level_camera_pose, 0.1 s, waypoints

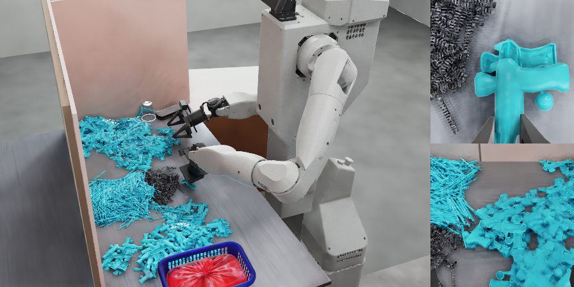R -181 1159 1795, -89 35 -29, -32 -2 95, 89. L -98 1258 1575, -21 90 38, 86 -1 50, 17. Camera 1298, 0 56 83, 100 0 0
R455790699411535471468498595089 L476815644479590538586499550017

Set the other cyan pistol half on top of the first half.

R454789699 L474814644478590538587500550011
